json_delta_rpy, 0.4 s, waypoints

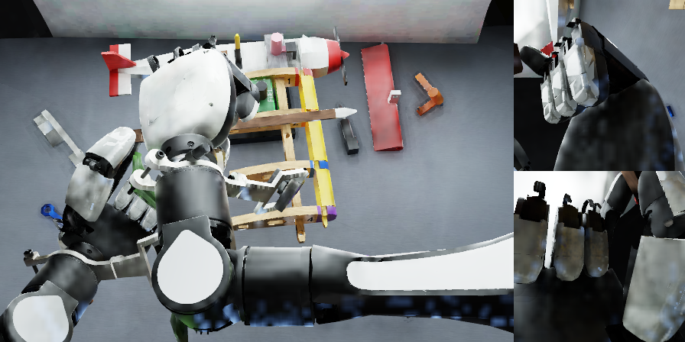R 482 100 208, 37 22 -90, -90 -13 -41, 9, tips 38 88 67, 40 55 72, 25 72 4, 40 72 -9, 54 69 -26. L 473 192 201, 90 14 41, 42 -5 -91, 22, tips 31 -93 68, 31 -47 68, 17 -69 6, 31 -69 -8, 46 -70 -20. Camera 169 52 745, 44 0 -90, 0 -100 0

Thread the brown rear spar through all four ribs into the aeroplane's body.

{"right": {"position": {"x": -7.0, "y": -14.4, "z": 5.2}, "rotation": {"roll": 0.0, "pitch": -0.5, "yaw": 3.7}, "grip": 0.00, "thumb": {"thumb_x": 0.0, "thumb_y": 0.1, "thumb_z": 0.0}}, "left": {"position": {"x": 1.0, "y": 1.9, "z": -0.7}, "rotation": {"roll": -0.1, "pitch": 0.0, "yaw": 0.1}, "grip": 0.67, "thumb": {"thumb_x": -2.3, "thumb_y": -12.0, "thumb_z": 2.9}, "index": {"index_x": 0.1, "index_y": 10.6, "index_z": 4.0}}}
